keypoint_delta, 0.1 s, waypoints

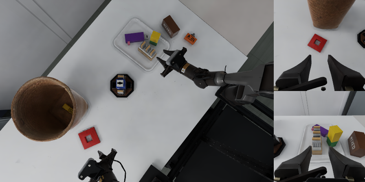R 122 832 231, -67 48 57, 65 1 76, 43. L -168 765 -224, -46 82 34, 60 1 80, 42. Camera 938, 0 100 7, 100 0 0

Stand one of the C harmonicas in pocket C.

R490501499502502502496501496 L500500499497500498502500505
